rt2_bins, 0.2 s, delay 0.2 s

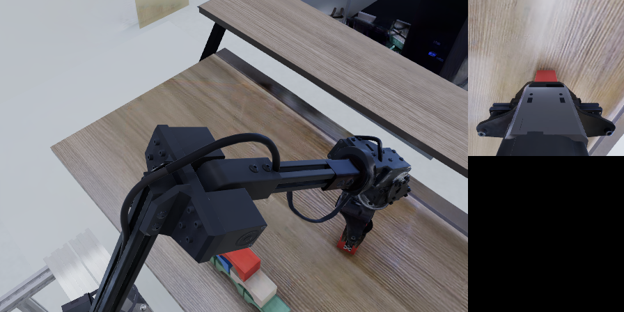R 361 -108 48, 0 0 -100, 96 28 0, 28. Camera 38 -180 589, 43 43 -79, 71 -70 0

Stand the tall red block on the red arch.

0 129 128 141 128 127 128 255
